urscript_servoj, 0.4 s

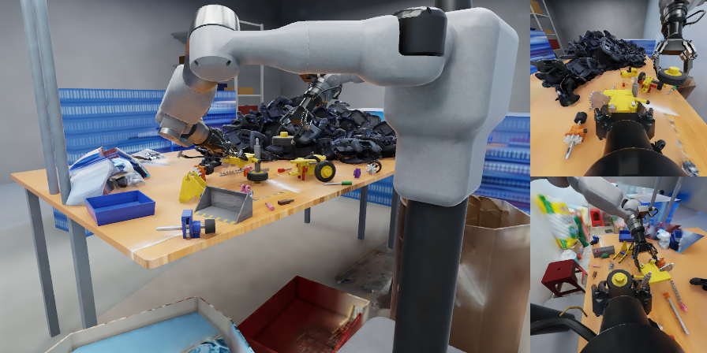R joints -133 -40 95 104 73 -24 -36, 460 8 156, 7 71 -70, 99 -11 -2, 76. L joints 151 48 -96 -64 -75 -7 57, 602 83 89, 10 -86 -50, -99 -12 1, 79. Camera -249 853 295, 67 -71 -23, -73 -68 0
servoj([-2.3265, -0.7007, 1.6552, 1.8077, 1.2801, -0.4124, -0.6222]) # right
rq_move(35) # right
servoj([2.6404, 0.8393, -1.6756, -1.1134, -1.3027, -0.1277, 0.9916]) # left
rq_move(27) # left

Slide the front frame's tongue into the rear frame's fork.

servoj([-2.3076, -0.8585, 1.6814, 1.5197, 1.2656, -0.3678, -0.8342]) # right
rq_move(153) # right
rq_move(147) # left
